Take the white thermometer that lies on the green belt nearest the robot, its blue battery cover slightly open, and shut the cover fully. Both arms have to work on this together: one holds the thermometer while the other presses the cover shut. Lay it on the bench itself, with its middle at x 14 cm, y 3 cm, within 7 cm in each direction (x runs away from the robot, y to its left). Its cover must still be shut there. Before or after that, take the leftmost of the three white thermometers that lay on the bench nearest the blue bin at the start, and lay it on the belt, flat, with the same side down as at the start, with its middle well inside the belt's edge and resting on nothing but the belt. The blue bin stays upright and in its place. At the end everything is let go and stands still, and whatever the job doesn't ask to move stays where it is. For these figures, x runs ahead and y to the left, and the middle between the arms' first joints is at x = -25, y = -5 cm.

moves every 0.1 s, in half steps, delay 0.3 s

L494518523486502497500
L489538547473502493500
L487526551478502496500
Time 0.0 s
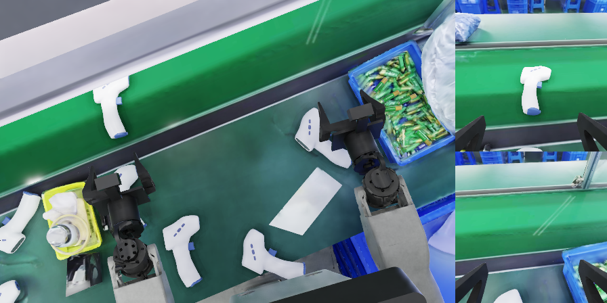C582 R555788317475536590596499527089e593777162 L437789284475537589596498528089e486778134

L484520557482504496491
L486536555475504493492
L489538547477502494500
L488522553480502496496e456518574
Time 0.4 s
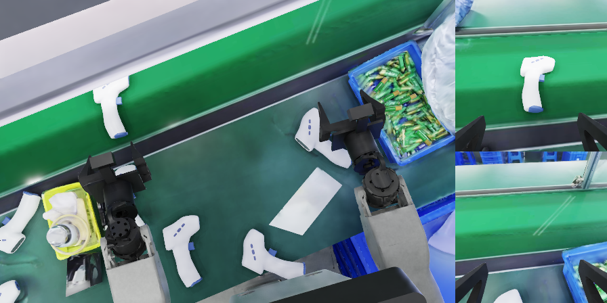C582 R555788317475536590596499527089e593777162 L435795291477550583596499528087e482782144

L491524551478504496495e452514573
L487536545476504496500
L489514533488502499500
L489514525488504499495e348482514
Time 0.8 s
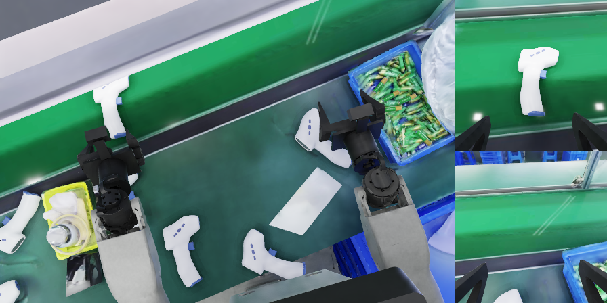C582 R555788317475536590596499527089e593777162 L433800298480562575596499527079e476785156

L484524520484504500495e339472519
L480528520482502500500e360470528
L481516524486502501500e382472536
L480510522488502503500e410476533
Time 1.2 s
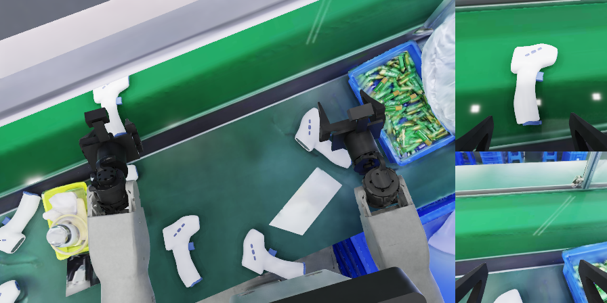C582 R555788317475536590596499527089e593777162 L433805305484571568597498525072e457784163

L478506518492502503500
L486508515494500501500
L497514512492500499500
L501514510492502499500e460484520
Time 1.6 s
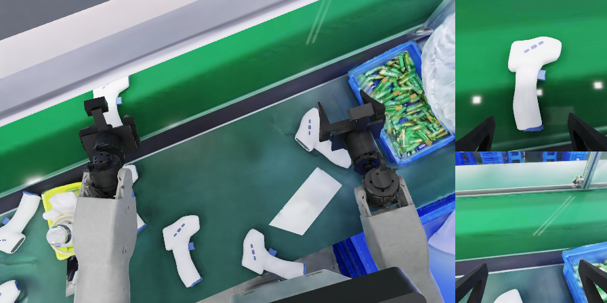C582 R555788317475536590596499527089e593777162 L431808309485577562597499524071e438780168

L493506507
L485500505
L492502501
L498506500
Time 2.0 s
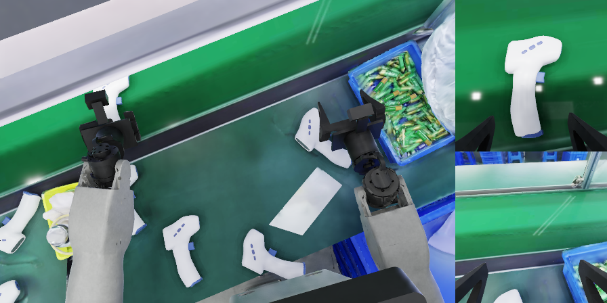C582 R555788317475536590596499527089e593777162 L432810311488580559597499522071e433778172

L498504500
hold
hold
hold
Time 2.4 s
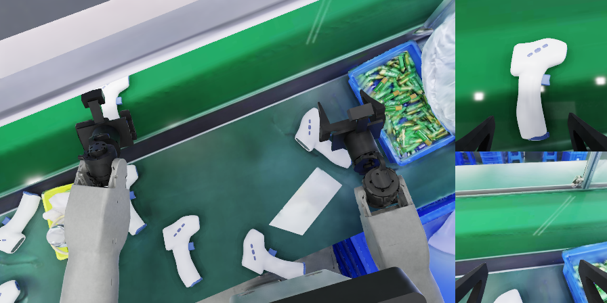C582 R555788317475536590596499527089e593777162 L430809311487580558597500523071e430777172

L498518504490498497500
L497534508480498496500
L494544517480502496500e439468550
L476534522486502501500e449472545
L472526519490498501500
L484522514
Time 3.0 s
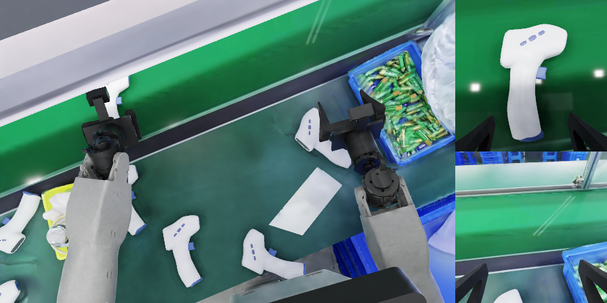C582 R555788317475536590596499527089e593777162 L433816311490585551597498523071e427776176

L501524510e466478519
L511524509e458472518
L495514508
L470502513
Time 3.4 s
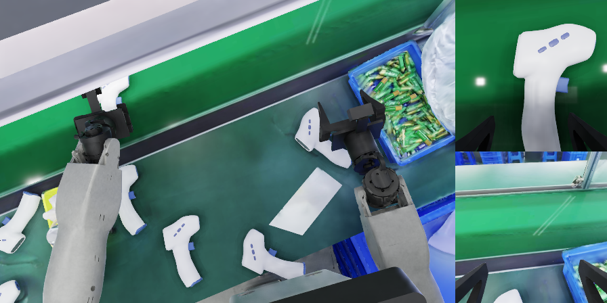C582 R555788317475536590596499527089e593777162 L428821315488588546597501525071e421772182

L489506511e468476515
L499512506e462472514
L493510505
L479498510
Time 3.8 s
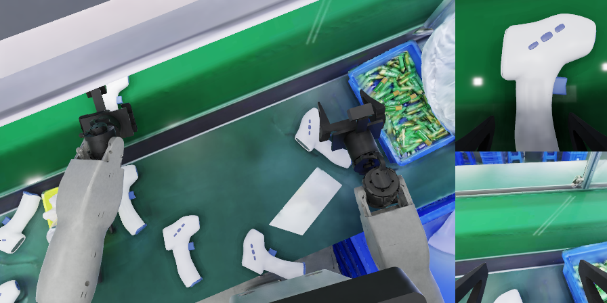C582 R555788317475536590596499527089e593777162 L429825316488588546597500524071e416769185

L491496505502500500460
L500498502500500500460e483488504
L500498500500500500460e485488505
L494496501500502500460
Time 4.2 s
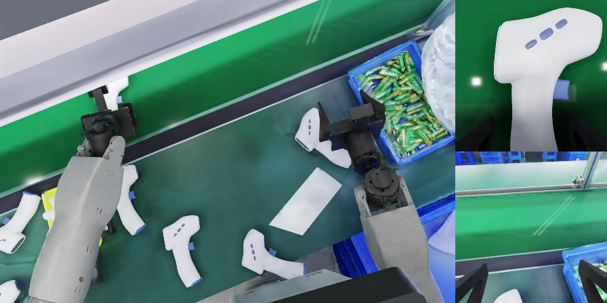C582 R555788317475536590596499527089e593777162 L428828316489589545597500524064e412766187

L498496500500502500460
L498500498500500500460
hold
hold
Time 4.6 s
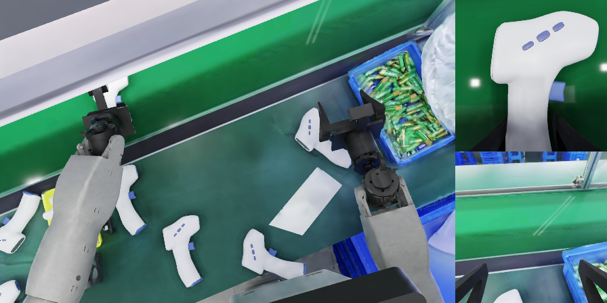C582 R555788317475536590596499527089e593777162 L429827317490588546597499523042e410765188

hold
hold
hold
hold
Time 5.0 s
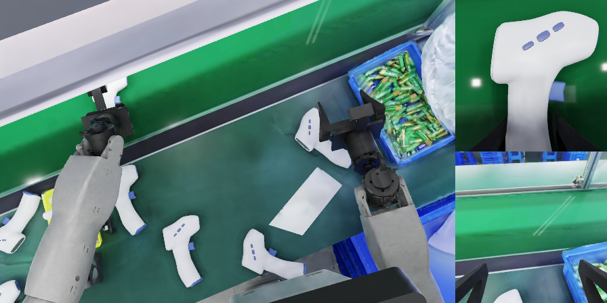C582 R555788317475536590596499527089e593777162 L428827317489588546597500523042e410765187

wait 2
R487496489502496502489 L504470496
R472494475503490506489 L509440493
R463492466505486509495 L511422491
R477498473501492506500 L505450492e461466504
R480498476502492504489 L527466495500506498490e459464512
R471492473503490506489 L540462498498512498490
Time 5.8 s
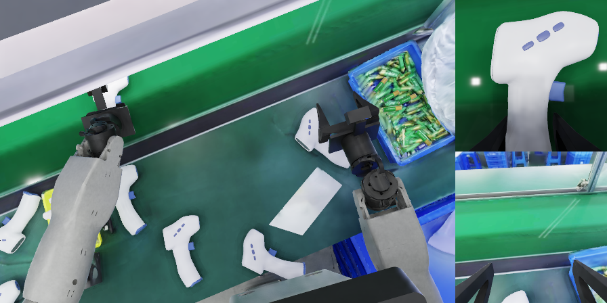C582 R552786315471533590595501531078e593776161 L430820316490588546597499524042e409764187

R461490468505486509494 L546444507502512500490
R476498475502492504500 L543460509502508496490
R480498476502492504489 L552474503501508494490e477474524
R475492473503490506489 L558478500500510496490e473468529
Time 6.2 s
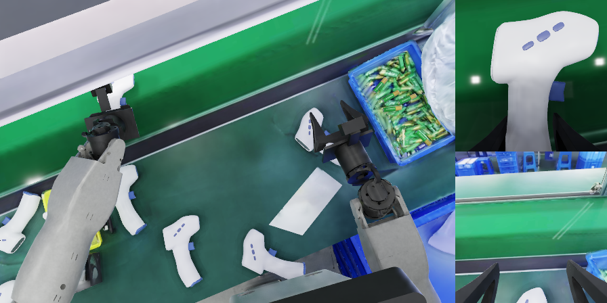C582 R546785310464529588593504537066e595774157 L435813313492589545598499520042e403759187

R465492466503486508494 L562462504502514496490
R476498475502492504500 L537460514504508498490
R478496476504492504489 L541468510502508498490
R471492473505490507489 L560474502500512496490e484476535
